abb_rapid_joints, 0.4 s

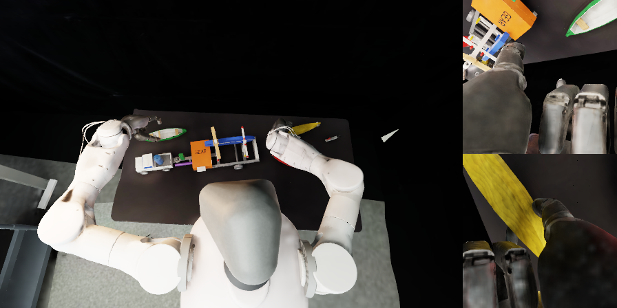R joints 87 -26 -25 68 -128 34 -22, 587 -226 51, 22 -70 -68, -95 -31 1, 35, tips -45 -76 194, -42 -123 199, -20 -80 98, 0 -81 92, 18 -88 81. L joints 106 -78 -23 85 -83 18 11, 491 384 218, 2 -35 -94, 99 11 -2, 65, tips -50 62 193, -49 142 199, -16 79 100, 3 80 94, 21 85 83. Camera 67 45 1156, 34 1 -94, 4 -100 0
T_ROB_R: MoveAbsJ [86.5,-26.4,-25.2,68.3,-127.8,34.2,-22.2], vmax, fine, tool0;
T_ROB_R: g_MoveTo 34.9;
T_ROB_R: Set_thumb [-44.6,-76.1,194.4];
T_ROB_R: Set_index [-41.6,-122.6,198.7];
T_ROB_R: Set_middle [-20.5,-79.6,98.2];
T_ROB_R: Set_ring [-0.2,-80.7,92.5];
T_ROB_R: Set_little [18.2,-88.2,80.8];
T_ROB_L: MoveAbsJ [105.8,-77.9,-22.7,84.9,-83.1,18.1,10.7], vmax, fine, tool0;
T_ROB_L: g_MoveTo 65.0;
T_ROB_L: Set_thumb [-49.6,62.1,193.0];
T_ROB_L: Set_index [-49.2,142.5,199.3];
T_ROB_L: Set_middle [-16.1,79.4,100.4];
T_ROB_L: Set_ring [3.0,79.5,93.8];
T_ROB_L: Set_little [21.4,84.9,82.7];

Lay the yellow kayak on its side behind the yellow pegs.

T_ROB_R: MoveAbsJ [91.0,-33.3,-15.3,75.0,-115.6,36.3,-16.8], vmax, fine, tool0;
T_ROB_R: g_MoveTo 22.1;
T_ROB_R: Set_index [-41.3,-121.9,198.5];
T_ROB_L: MoveAbsJ [103.6,-73.7,-21.8,90.0,-75.8,12.8,5.8], vmax, fine, tool0;
T_ROB_L: g_MoveTo 58.9;
T_ROB_L: Set_thumb [-48.5,64.8,192.9];
T_ROB_L: Set_index [-47.8,139.2,199.4];
T_ROB_L: Set_middle [-16.1,79.3,100.5];
